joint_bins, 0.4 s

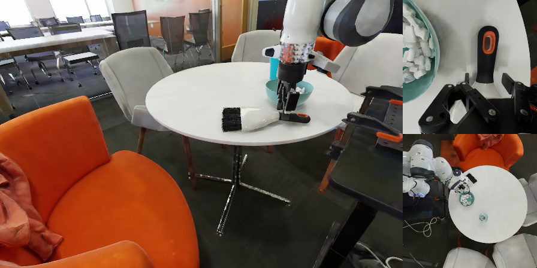R joints -9 31 2 -147 -50 177 4, 397 22 37, 0 -1 -100, -61 79 -1, 64. Camera 186 618 359, 59 -58 -56, -73 -68 -6

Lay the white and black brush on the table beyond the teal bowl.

130 130 126 129 128 130 129 185
